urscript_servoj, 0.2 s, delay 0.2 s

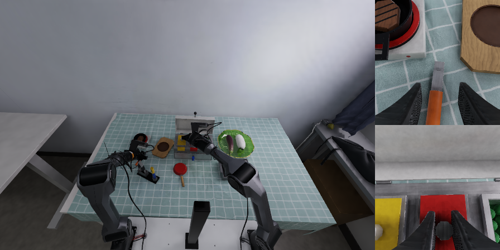R joints 40 125 -109 -35 50 58, 481 -4 152, 66 -1 -75, -2 -100 0, 16. L joints 15 103 -47 93 -20 -71, 418 321 60, 65 -18 -74, -27 -96 0, 36. Camera -110 38 865, 70 0 -71, 2 -100 2
servoj([0.7035, 2.1813, -1.8954, -0.6088, 0.8679, 1.0167]) # right
rq_move(215) # right
servoj([0.2599, 1.7948, -0.8241, 1.6175, -0.3493, -1.2356]) # left
rq_move(163) # left

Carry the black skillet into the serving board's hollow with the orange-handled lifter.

servoj([0.7003, 2.1892, -1.8878, -0.6024, 0.8575, 1.0110]) # right
rq_move(252) # right
servoj([0.2675, 1.8351, -0.8165, 1.4908, -0.3648, -1.1018]) # left
